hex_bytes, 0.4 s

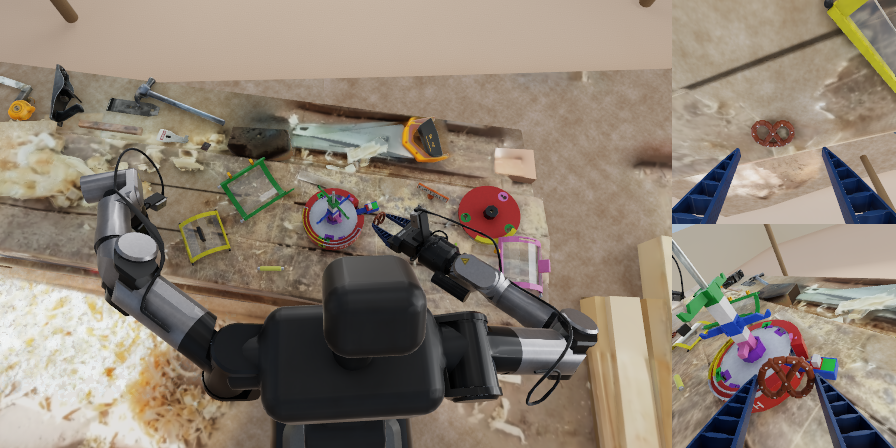R 139 1176 380, -72 35 60, 69 35 63, 53. L -544 1214 322, -12 97 -23, 89 0 -45, 76. Camera 1271, 1 95 30, 100 -1 0

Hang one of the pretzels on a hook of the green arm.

92056C7FF796AAB5C7E0C8008008008008008003EF
